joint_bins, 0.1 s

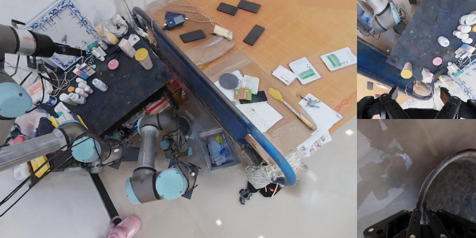R joints 120 34 84 -223 -107 102, 250 -7 -636, 35 -13 -93, 90 30 30, 7. L joints 72 -125 112 -104 -81 -15, 380 281 418, 48 1 -88, 1 100 2, 88. Camera 137 -345 909, 18 25 -95, 32 -93 -19

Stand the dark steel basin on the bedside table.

128 127 129 128 128 128 0 128 128 128 128 128 128 255
